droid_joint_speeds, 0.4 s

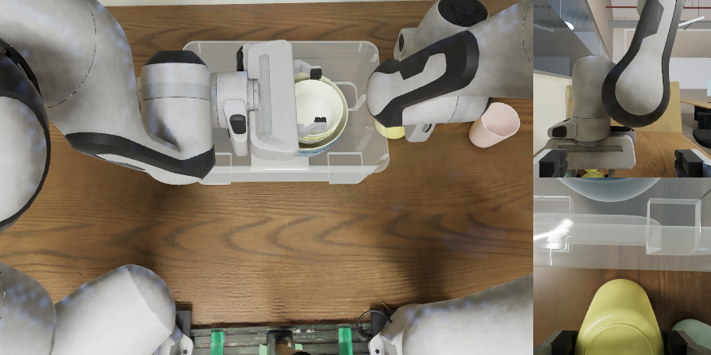R joints -5 17 5 -145 -4 161 -43, 455 -246 90, -1 0 -100, 100 3 -1, 58. L joints 35 13 -52 -149 -102 106 -155, 379 -51 255, 4 -100 0, -100 -4 0, 77. Camera 30 38 891, 32 -1 -95, 0 -100 1

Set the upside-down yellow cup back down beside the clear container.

[0.00, 0.00, 0.00, 0.00, 0.00, 0.00, 0.00, 0.31, 0.00, 0.00, 0.00, 0.00, 0.00, 0.00, 0.00, 0.00]
